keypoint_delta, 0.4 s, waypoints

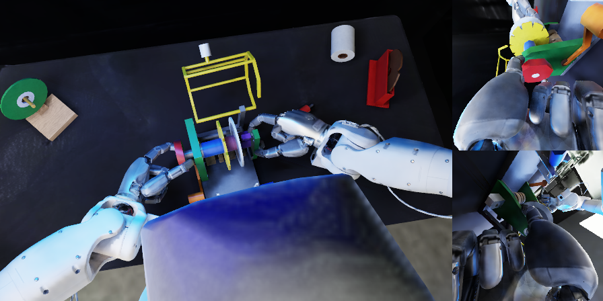R 74 735 215, -79 58 -21, 26 0 -96, 41, tips -50 -70 202, -49 -123 203, -26 -75 100, -5 -78 94, 13 -85 83. L -97 696 161, 88 26 40, -46 70 55, 69, tips -52 59 199, -54 142 200, -25 76 99, -4 78 94, 15 84 84. Camera 814, 0 97 26, 100 0 0

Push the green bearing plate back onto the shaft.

R500500500497500512503500488i500500500 L500500500490516511510485487t498496500i499503500
